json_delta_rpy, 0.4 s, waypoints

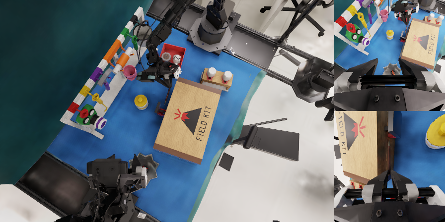R 32 -92 81, -53 25 -81, 85 21 -49, 5. L -1 254 282, 35 -61 -71, -86 -51 1, 59. Camera -118 201 891, 12 -22 -97, -87 -49 0

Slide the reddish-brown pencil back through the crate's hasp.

{"right": {"position": {"x": 1.7, "y": 2.1, "z": -17.4}, "rotation": {"roll": 0.1, "pitch": 0.2, "yaw": -1.0}, "grip": 0.00}, "left": {"position": {"x": 0.0, "y": 0.1, "z": -0.1}, "rotation": {"roll": 0.0, "pitch": 0.0, "yaw": -0.1}, "grip": 0.88}}
